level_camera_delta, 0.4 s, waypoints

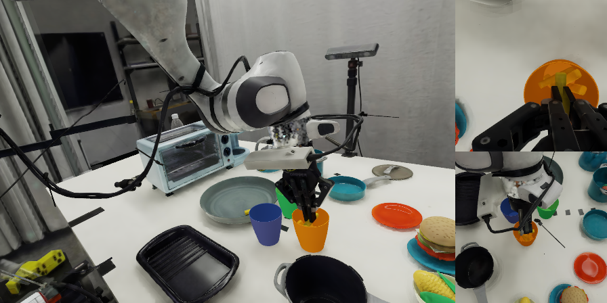R 129 334 459, 11 98 -14, -73 17 66, 9. Camera 414, -5 32 94, 99 16 0

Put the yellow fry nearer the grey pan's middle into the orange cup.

R497494500499500501519
